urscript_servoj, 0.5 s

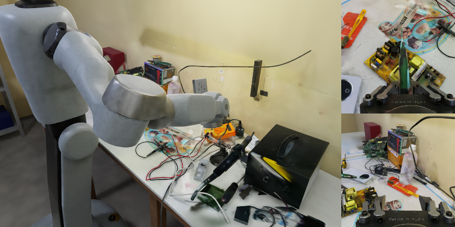R joints -101 8 41 106 56 5 -46, 396 -238 214, 39 83 -41, 91 -42 0, 60. L joints -19 -13 98 -136 -81 24 -14, 288 93 103, 29 -54 -79, -76 -64 15, 20. Camera -217 -922 684, 54 68 -49, 78 -62 0
servoj([-1.7649, 0.1367, 0.7078, 1.8583, 0.9843, 0.0888, -0.8102]) # right
rq_move(106) # right
servoj([-0.3322, -0.2237, 1.7052, -2.3724, -1.4067, 0.4129, -0.2475]) # left
rq_move(205) # left

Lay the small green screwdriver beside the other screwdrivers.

rq_move(105) # right
servoj([-0.3756, 0.0479, 1.7258, -2.2920, -1.0888, 0.4273, 0.1714]) # left
rq_move(255) # left
